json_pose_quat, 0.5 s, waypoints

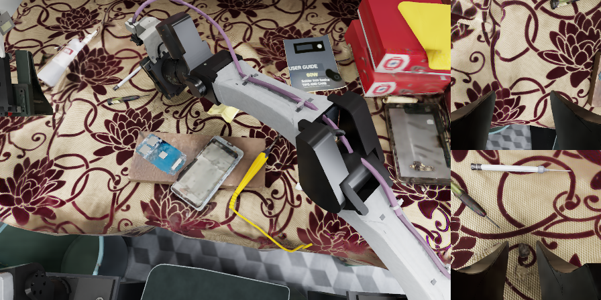R 473 192 41, 46 71 -53, 84 -54 0, 31. L 313 380 161, 56 1 -83, 1 -100 0, 61. Camera 54 -1 558, 43 5 -90, 5 -100 -3
{"right": {"position": [0.473, 0.192, 0.041], "rotation": [0.234, -0.768, -0.420, -0.424], "gripper": 0.031}, "left": {"position": [0.313, 0.380, 0.161], "rotation": [0.002, -0.956, -0.007, -0.292], "gripper": 0.061}}

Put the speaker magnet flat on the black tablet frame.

{"right": {"position": [0.471, 0.189, 0.019], "rotation": [0.227, -0.776, -0.423, -0.410], "gripper": 0.030}, "left": {"rotation": [0.005, -0.957, -0.010, -0.291], "gripper": 0.060}}
